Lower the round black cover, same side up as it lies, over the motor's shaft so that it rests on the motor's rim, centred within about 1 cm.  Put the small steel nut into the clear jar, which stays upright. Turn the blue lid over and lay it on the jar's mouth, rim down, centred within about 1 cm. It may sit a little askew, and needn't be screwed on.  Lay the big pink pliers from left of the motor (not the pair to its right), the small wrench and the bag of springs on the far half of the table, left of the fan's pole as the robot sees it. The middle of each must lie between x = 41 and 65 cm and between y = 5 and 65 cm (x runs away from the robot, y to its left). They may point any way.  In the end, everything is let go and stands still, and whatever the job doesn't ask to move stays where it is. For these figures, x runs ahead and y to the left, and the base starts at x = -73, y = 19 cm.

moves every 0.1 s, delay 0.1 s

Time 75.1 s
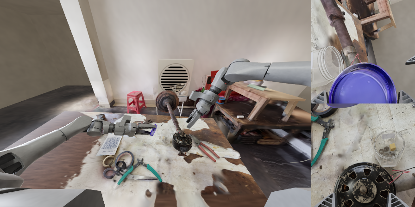C530 R555607355454588491526523594062e626526291 L496621356592530524535409480084e389561268 E500530

R488488511502501507510 L520474504486490469500
R475483513500502516528 L518476503486490468500
R464478516498503524524 L517476502485491468500
R460476513497503528527 L516476503486491468500
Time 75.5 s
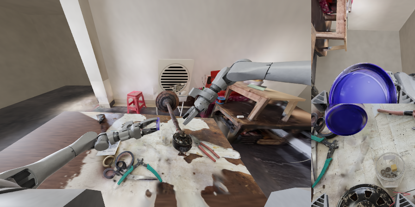C530 R548602359443582492524525594081e626525291 L504608359593492535491400501084e395574266 E500530

R456474510497503530518 L516476504486490468500e531543479
R463479505498503526512 L515480503488492473500e530537478
R471485501498503521505 L513484500489493478500
R481491500498502514500 L507488502493495485500
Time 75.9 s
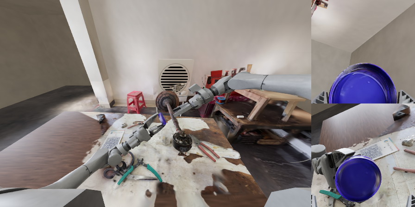C530 R529589363413549493513537592110e626533291 L511597360576460551446417515084e407590259 E500530

R489496500499501509500 L506494500496497490500
R495499500499501505500 L502497501498498495500
R499502499
hold
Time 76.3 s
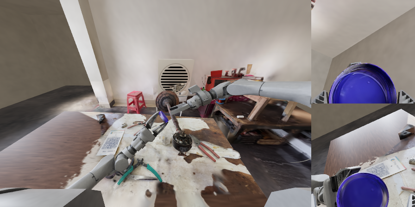C530 R524586363408539494510539591110e626537290 L513595361568454556436425517084e412595256 E500530

hold
hold
hold
hold
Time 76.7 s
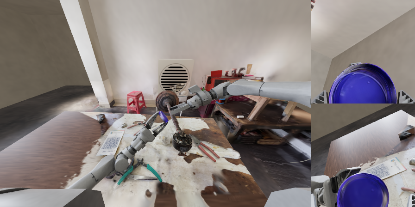C530 R524586363408539494510539591110e626537290 L513595361568454557435425517084e412595256 E500530

R495507498
R489513497
R479522494
R473528492
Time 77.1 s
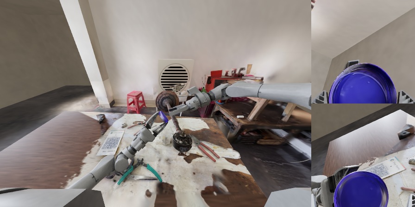C530 R522589363408539495511539591110e626538290 L513595361568454557435425517084e412595256 E500530

R477523491
R484515493
R492507496500499500495
R496504497500499500495
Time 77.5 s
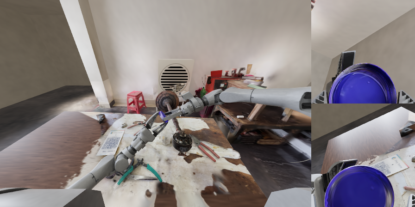C530 R515596361408539494511539591110e625540291 L513595361568454557435425517084e412595256 E500530

R498502498500500499494
R499502498499500499494
R500502499499500500494
R500501499500500500494
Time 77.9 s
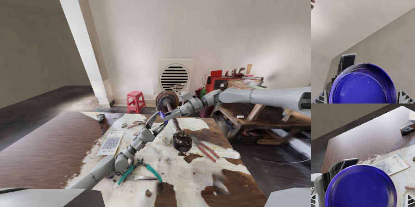C530 R514597361408539494511540591101e625541292 L513595361568454557435425517084e412595256 E500530

R499500498500499500494
R500501499500500500494
R500501500500500500494
R500501500500500500494
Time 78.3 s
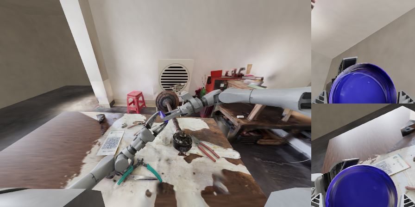C530 R514597361408539494510540591091e625541292 L513595361568454557436425517084e412595256 E500530

R500501500500500500494
R500501500500500500495
R500501500500500500495
R501501500500500500507
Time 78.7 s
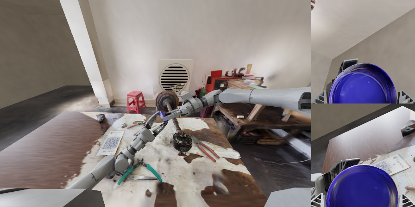C530 R513597361408539494510540591088e625541292 L513595361568454557436425517084e412595256 E500530

hold
hold
hold
L500499499500500500525
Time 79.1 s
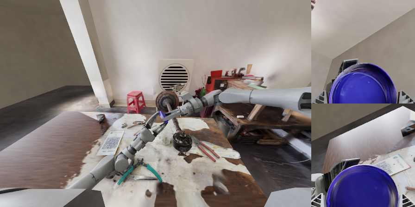C530 R514597361408539494510540591088e625541292 L513595361568454557436425517084e412595256 E500530

L500499500500500500525
L499500501500500500514
hold
hold
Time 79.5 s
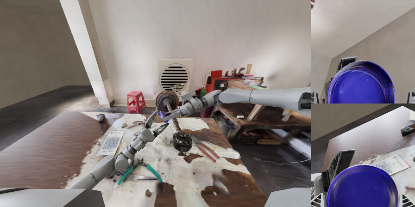C530 R514597361408539494510540591088e625541292 L513595360568454557435426517107e412595256 E500530

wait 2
L494505499
L488510498
R504497501 L475520494
R508494502500500499500 L463527491
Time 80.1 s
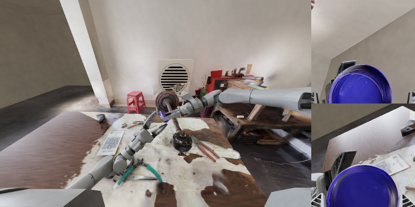C530 R514597361408539494510540591088e624541292 L509597360568453557435426517107e411594256 E500530

R507503507502499493500 L452523488
R503513511504498488500 L447516486
R496531515506497480500 L453510487
R492546518508496473500 L461506488
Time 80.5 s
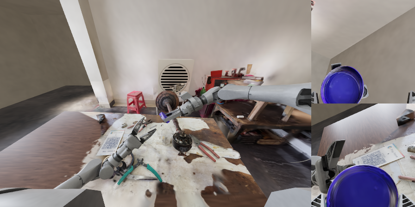C530 R516603363414551493514535593088e622538295 L490604355568453557435426516107e406590257 E500530

R496545516509494469500 L474503491
R504542513509493468500 L484503493
R512538513510493468500e467487529 L493502496
R517537511510494469500e463492527 L498502497
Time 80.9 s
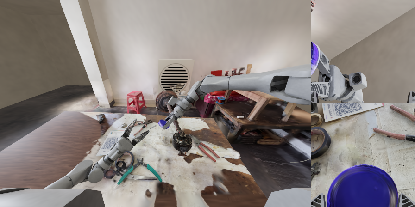C530 R519623370445584497518515597088e611532307 L480605352568453557435426517107e403587256 E500530

R511538506506496478500 L501502498
R506538502503497486500 L501501498
R503532502502498494500 L501501498
R501527499 L501501498
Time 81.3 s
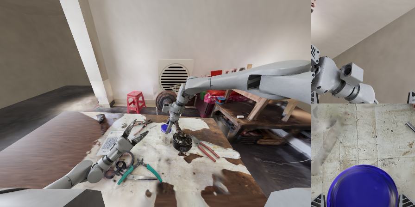C530 R524638373470595503515502599088e600532315 L480605352568454557435426517107e402587256 E500530

R500519500 Le497496504
R499514500 Le497496505
R499507501 L497498503
R500503500
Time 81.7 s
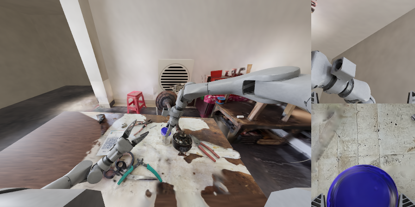C530 R524645373471596503514502599088e599535315 L480606351568454556436425517107e402586256 E500530

hold
hold
hold
hold
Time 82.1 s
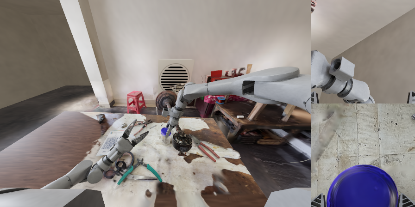C530 R524645373471596503514501599088e599536315 L480606351568454556435426517107e402586257 E500530

hold
hold
R500500500500500500516
R500500500500500500516
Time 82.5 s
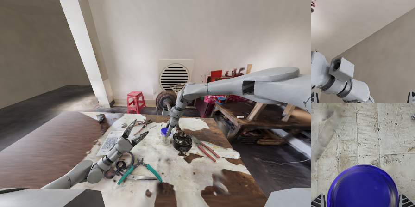C530 R524646373471596503514501599091e599536315 L480606352568454557435426517107e402586257 E500530

R500500500500500500510
hold
hold
hold
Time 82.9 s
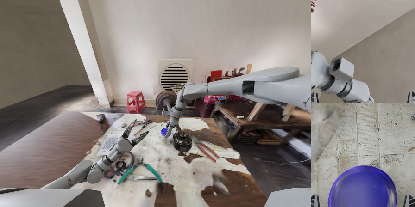C530 R524646373471596503514501599103e599535315 L480606352568454557435426517107e402586257 E500530

hold
R500494500
R500488500
R501471500
R502457498
R507450493
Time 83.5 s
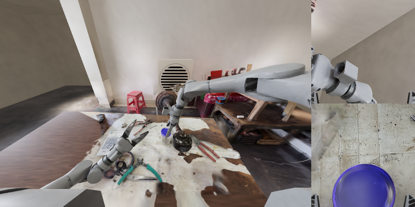C530 R525640372472596503514501599103e601532314 L480606352568454557435426517107e402586257 E500530

R512449489
R513456488
R512464489e516487488
R508476491e511494492
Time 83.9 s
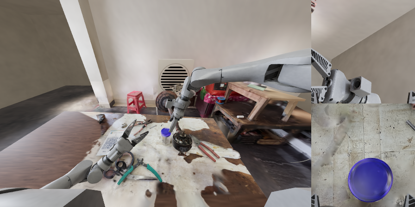C530 R530623368471596503514501599103e607523311 L480606352568454557435426517107e402586257 E500530

R506484495
R502490498
R500493501
R499495501
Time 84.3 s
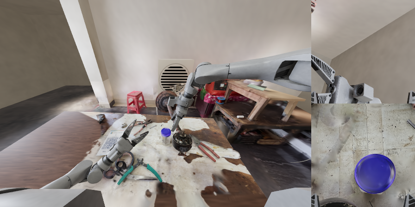C530 R532619366471596503514502599103e610522309 L480606352568454557435426517107e402586257 E500530

R499495501
R499495501
R499495501
R499497501
hold
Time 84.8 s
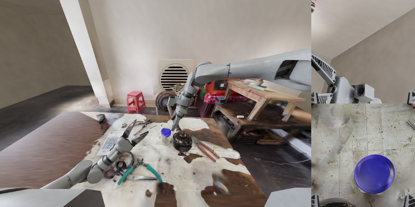C530 R532618366471596503514501599103e610522309 L480606352568454557435426517107e402586257 E500530

hold
hold
hold
hold
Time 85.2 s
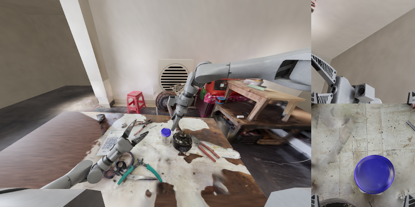C530 R532618366471596503514501599103e610522309 L480606352568454557435426517107e402586257 E500530

hold
hold
hold
hold
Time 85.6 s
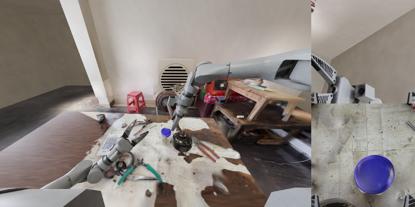C530 R532618366471596503514501599103e610522309 L480606352568454557435426517107e402586257 E500530

hold
hold
hold
hold
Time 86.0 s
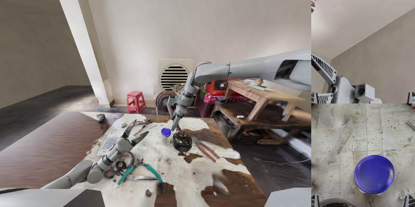C530 R532618366471596503514501599103e610522309 L480606352568454557435426517107e402586257 E500530

done
